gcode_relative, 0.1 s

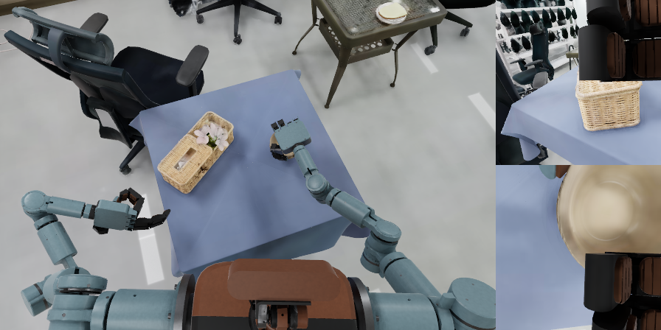R 604 -88 75, -9 -21 -97, -99 10 7, 107, tips -69 -53 119, -108 -177 112, -83 -189 108, -14 -82 62, 6 -92 53. L 354 419 140, 92 1 -39, 1 -100 0, 147, tips -81 47 121, -118 210 87, -92 222 82, -12 83 61, 8 92 53. Camera -20 55 1185, 44 0 -90, 1 -100 1

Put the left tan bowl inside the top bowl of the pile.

T1 G91 G1 X0.4 Y-0.3 Z-1.4 A0.0 B0.0 C0.0 S84.2
